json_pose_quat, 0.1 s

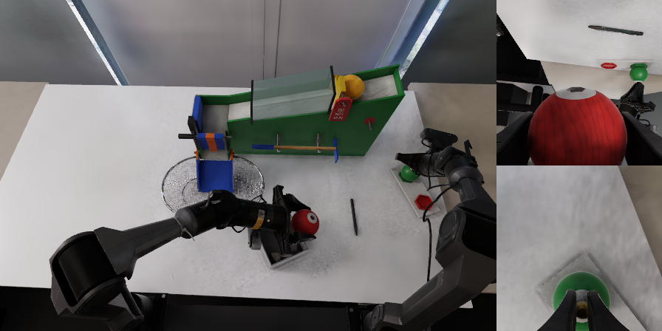R 437 -461 81, 44 -14 -89, -29 -96 0, 9. L 208 -107 188, 6 -85 -52, 99 12 -9, 65. Camera 3 0 875, 46 5 -89, 6 -100 -2
{"right": {"position": [0.437, -0.461, 0.081], "rotation": [0.037, 0.961, -0.143, 0.235], "gripper": 0.009}, "left": {"position": [0.208, -0.107, 0.188], "rotation": [0.339, 0.562, 0.668, -0.351], "gripper": 0.065}}

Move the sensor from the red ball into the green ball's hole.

{"right": {"position": [0.437, -0.461, 0.079], "rotation": [0.037, 0.962, -0.139, 0.232], "gripper": 0.022}, "left": {"position": [0.208, -0.107, 0.187], "gripper": 0.054}}
